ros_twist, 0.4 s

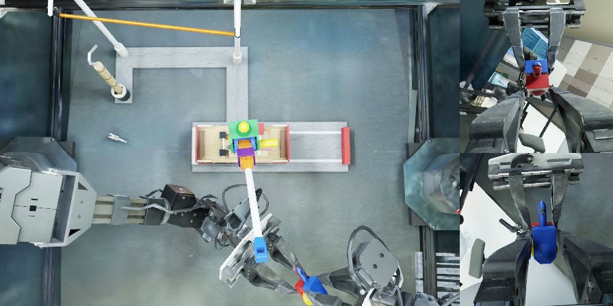R -170 -126 247, 8 67 -74, 57 -64 -52, 26. L -169 -97 216, -47 -78 40, -57 62 54, 25. Camera -3 4 857, 8 2 -100, 1 -100 -2

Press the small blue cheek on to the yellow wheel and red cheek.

right_twist: {linear: {x: -0.004, y: 0.011, z: -0.012}, angular: {x: 0.03, y: 0.02, z: 0.02}}
right_gripper: {position: 0.000}
left_twist: {linear: {x: -0.001, y: 0.000, z: 0.001}, angular: {x: 0.00, y: 0.00, z: 0.00}}
left_gripper: {position: 0.000}
